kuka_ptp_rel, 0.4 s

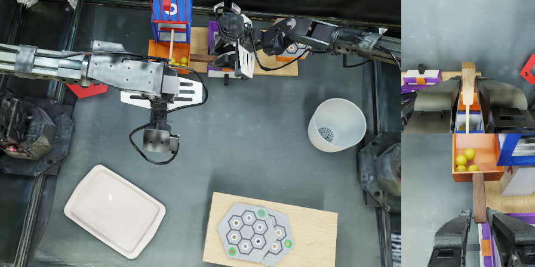R joints -34 17 14 -113 -32 91, 215 28 115, -6 77 -63, 100 7 -1, 15. L joints 1 0 7 16 84 85, 73 116 200, 27 3 -96, -6 100 1, 13. Camera -225 24 916, 29 2 -96, 10 -99 1

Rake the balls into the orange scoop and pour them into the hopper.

R: GRIP(0.0)
L: PTP_REL {A1 -1.65, A2 0.14, A3 -0.18, A4 -0.04, A5 0.51, A6 -1.59}
L: GRIP(0.0)
